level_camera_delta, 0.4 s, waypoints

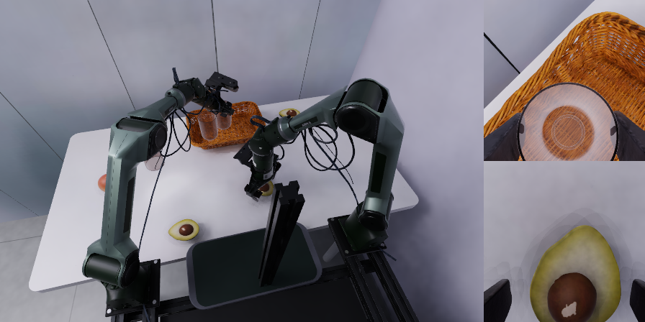R 67 690 436, 8 100 1, 55 -5 83, 91. L -75 611 733, 36 77 53, 82 1 -57, 68. Camera 727, 0 79 62, 100 0 0

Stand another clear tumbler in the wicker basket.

R503503501500499500488 L503502499500500499517
